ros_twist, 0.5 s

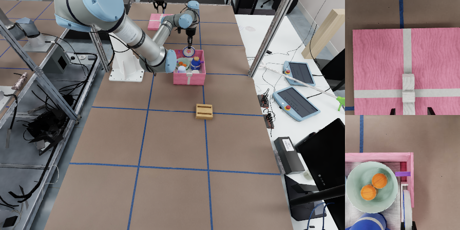R 480 117 157, 0 2 -100, -1 100 2, 12. L 196 754 115, -1 -1 -100, -100 1 1, 49. Camera 401 -1120 1004, -2 56 -83, 100 4 0

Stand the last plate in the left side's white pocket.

right_twist: {linear: {x: 0.000, y: 0.000, z: -0.028}, angular: {x: 0.00, y: 0.00, z: 0.00}}
right_gripper: {position: 0.000}
left_twist: {linear: {x: 0.000, y: 0.000, z: 0.000}, angular: {x: 0.00, y: 0.00, z: 0.00}}
left_gripper: {position: 0.049}
